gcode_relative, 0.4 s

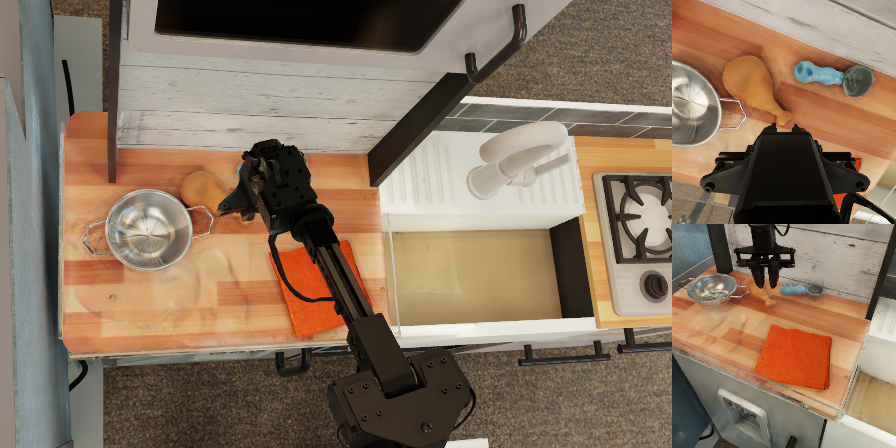R 378 99 202, 3 -2 -100, 37 -93 3, 14. Camera 141 256 1025, 25 -29 -93, -3 -96 29

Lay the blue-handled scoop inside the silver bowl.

G91 G1 X11.7 Y-1.6 Z0.7 A-0.7 B-2.4 C-15.3 S25.4
